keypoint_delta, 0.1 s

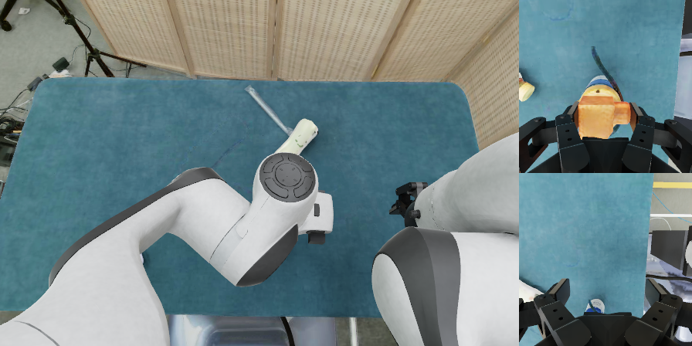R 239 538 95, 2 100 1, -1 1 -100, 85. L 35 680 136, 0 100 0, -7 0 -100, 53. Camera 855, 0 93 37, 100 0 0

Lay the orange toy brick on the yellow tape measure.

L501502500503499540498499461
